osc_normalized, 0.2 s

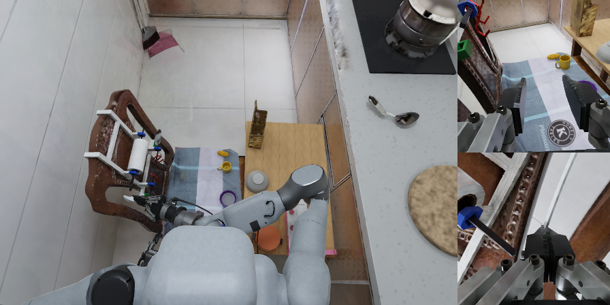R 278 300 440, 34 93 -15, -80 21 -57, 4. L 181 195 329, 91 -19 -37, -20 -98 0, 34. Camera 28 -34 1420, 41 2 -91, 5 -100 1

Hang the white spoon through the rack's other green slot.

[0.017, 0.019, -0.035, -0.024, 0.030, -0.019, 1.00, 0.000, 0.000, 0.000, 0.000, 0.000, 0.000, 0.32]
